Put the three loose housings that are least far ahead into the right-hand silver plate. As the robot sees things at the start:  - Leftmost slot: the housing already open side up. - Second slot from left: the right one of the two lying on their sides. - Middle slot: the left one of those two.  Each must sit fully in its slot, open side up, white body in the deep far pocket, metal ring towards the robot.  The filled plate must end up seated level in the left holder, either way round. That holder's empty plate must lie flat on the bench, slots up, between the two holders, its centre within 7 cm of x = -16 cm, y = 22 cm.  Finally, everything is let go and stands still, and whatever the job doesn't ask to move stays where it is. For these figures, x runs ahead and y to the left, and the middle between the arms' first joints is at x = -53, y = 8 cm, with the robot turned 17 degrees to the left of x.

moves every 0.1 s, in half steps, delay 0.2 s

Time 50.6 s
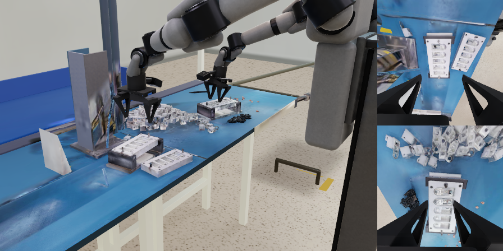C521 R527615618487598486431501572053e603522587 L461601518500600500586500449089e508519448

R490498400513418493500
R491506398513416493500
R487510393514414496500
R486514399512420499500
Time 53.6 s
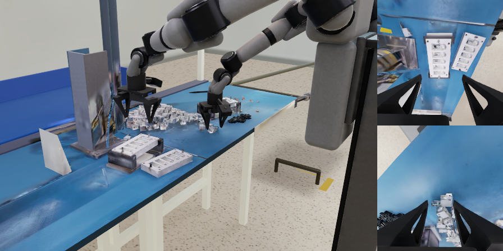C521 R525632578501600501405501467053e595526582 L461601518500600500586500449089e508519448

R495508502
R495504502501500503492
R497500501499500502492
R496498503499500502484
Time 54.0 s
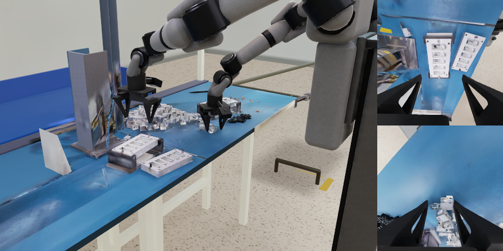C521 R524633578501600501406501467052e595527582 L461601518500600500586500449089e508519448

R496498503499502502484
R496498503501502503484
R496498503501502503492
R498500504500502500492
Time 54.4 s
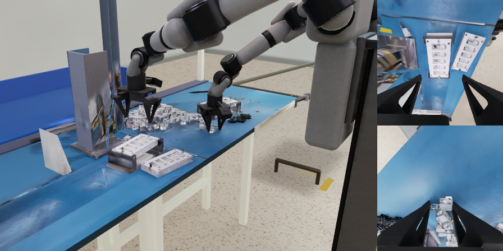C521 R524633577500600500406500467044e595528582 L461601518500600500586500449089e508519448

R499500502500500500492
hold
hold
hold
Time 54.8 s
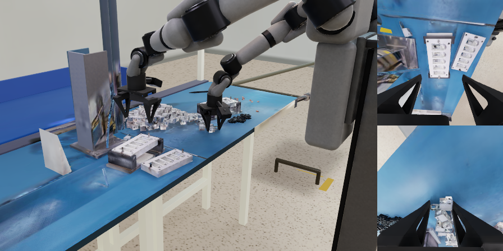C521 R524633578500600500406500467044e595527582 L461601518500600500586500449089e508519448

R500494500
R500488500
R505476503504498502490
R512466511508498502490
R532464533520494506490
R549468549529490509490
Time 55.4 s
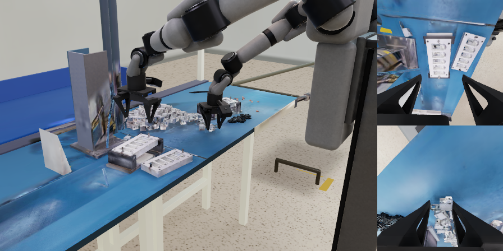C521 R524630577498600501406499466044e597525583 L461601518500600500586500449089e508519448

R571480570542482515490
R582488585549478522490
R593492589551478527490
R593492589552478530490
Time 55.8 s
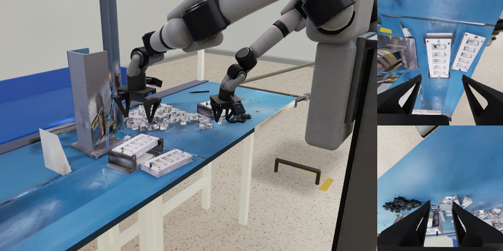C521 R534626586488596524411499455043e605517586 L461601518500600500586500449089e508519448

R591492585550476534490
R590492582547476534490
R594498580545476535490
R603504578543478534490
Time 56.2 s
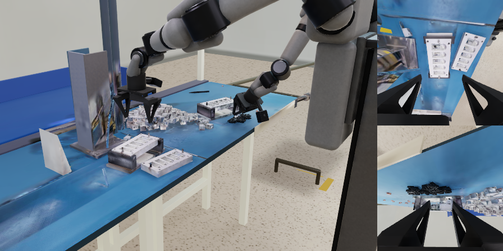C521 R551624603459575552420499439043e619514587 L461601518500600500586500449089e508519448

R596514570538478534490
R588524556533480531490
R567530536522486523490e525590484
R548532521514488516490e521578482
